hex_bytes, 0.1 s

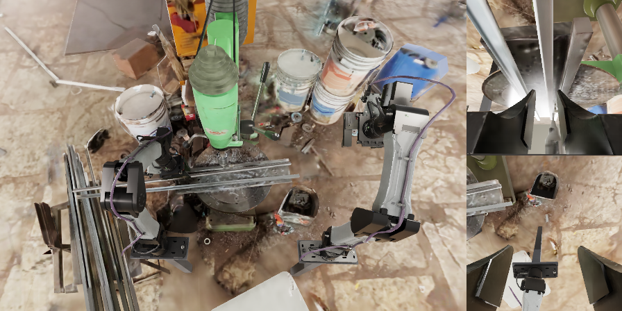R 386 679 445, 3 87 49, 100 0 -5, 87. L -207 943 476, 19 98 2, -9 0 100, 29. Camera 1000, -1 86 51, 100 2 0

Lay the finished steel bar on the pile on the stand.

8008008008008008000007FD7FE80480B807804AA5
